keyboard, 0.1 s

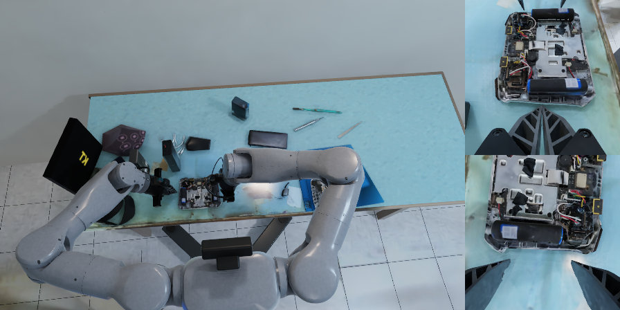R -41 1195 345, -24 97 -3, -14 0 99, 65. L -230 1193 335, 56 83 4, 6 1 -100, 0. Camera 1219, 0 93 38, 100 1 0

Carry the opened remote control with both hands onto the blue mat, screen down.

R> a2 f2 w1 L> d2 f2 w1
